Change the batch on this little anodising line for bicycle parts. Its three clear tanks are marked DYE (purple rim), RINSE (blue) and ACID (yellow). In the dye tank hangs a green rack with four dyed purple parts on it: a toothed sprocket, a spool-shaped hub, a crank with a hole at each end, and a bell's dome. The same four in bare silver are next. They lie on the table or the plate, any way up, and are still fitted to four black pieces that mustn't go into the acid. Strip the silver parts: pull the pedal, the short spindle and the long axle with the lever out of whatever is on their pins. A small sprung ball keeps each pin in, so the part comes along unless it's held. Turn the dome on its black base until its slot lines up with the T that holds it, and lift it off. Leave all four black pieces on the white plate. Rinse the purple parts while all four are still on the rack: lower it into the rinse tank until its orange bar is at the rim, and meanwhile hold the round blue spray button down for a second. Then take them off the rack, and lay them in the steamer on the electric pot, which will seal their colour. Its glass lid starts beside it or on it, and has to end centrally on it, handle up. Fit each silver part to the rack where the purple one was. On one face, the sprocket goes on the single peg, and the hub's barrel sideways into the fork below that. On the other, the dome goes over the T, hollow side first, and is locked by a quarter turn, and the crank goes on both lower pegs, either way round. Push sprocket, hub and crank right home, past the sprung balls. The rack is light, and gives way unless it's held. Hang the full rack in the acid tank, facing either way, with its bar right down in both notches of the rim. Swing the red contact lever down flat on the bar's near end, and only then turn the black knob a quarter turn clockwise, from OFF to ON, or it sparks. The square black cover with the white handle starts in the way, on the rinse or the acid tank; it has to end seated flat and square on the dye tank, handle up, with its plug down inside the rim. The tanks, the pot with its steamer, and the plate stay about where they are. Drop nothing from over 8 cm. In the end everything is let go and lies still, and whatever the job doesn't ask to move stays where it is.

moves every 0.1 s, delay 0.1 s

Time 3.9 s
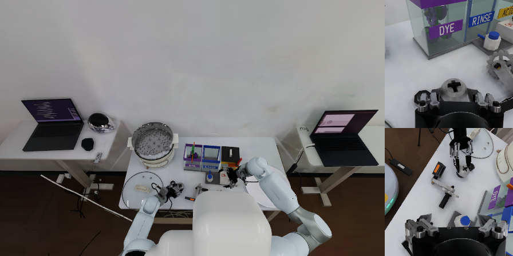C550 R543786383443581511464463586086e634739302 L481826391548563561578501438056e421767258

R437512490499462500479e456499561 L509466500502504500490
R441508493500469500477e461491557 L528461498506513502490
R459504497500478499488 L546461496510521504490
R480501499500489499494 L556465488511527506490
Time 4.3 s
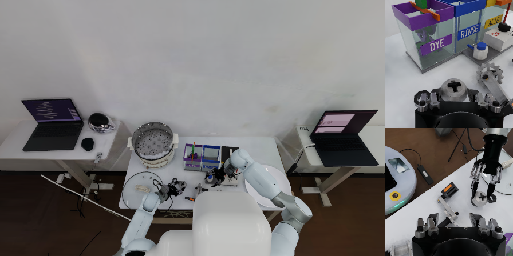C550 R524790379444582486432464564059e622738319 L488815390554561558570506429056e417765261

R490499500e499486512 L557468481511530507490
R498499500e509481507 L551474472511532509490
R504501501 L545480465510533511490
R503500501 L533490457509532513490
